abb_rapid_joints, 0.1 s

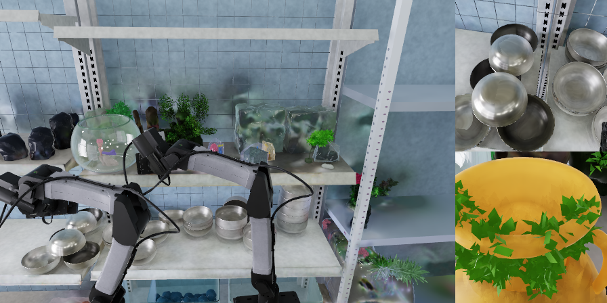R joints 69 95 108 -47 53 27, 274 108 394, 93 17 -33, 19 -98 1, 76. L joints 74 66 77 -77 54 59, 188 395 297, 84 0 -55, 2 -100 3, 94. Camera -720 5 833, 91 -13 -38, -14 -99 1
T_ROB_R: MoveAbsJ [69.0,94.8,108.1,-46.6,53.3,27.4], vmax, fine, tool0;
T_ROB_R: g_MoveTo 75.6;
T_ROB_L: MoveAbsJ [74.1,65.9,76.6,-77.0,53.8,59.3], vmax, fine, tool0;
T_ROB_L: g_MoveTo 93.8;

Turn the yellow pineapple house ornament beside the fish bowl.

T_ROB_R: MoveAbsJ [68.9,95.6,108.6,-46.7,55.6,27.7], vmax, fine, tool0;
T_ROB_R: g_MoveTo 69.8;
T_ROB_L: g_MoveTo 93.9;
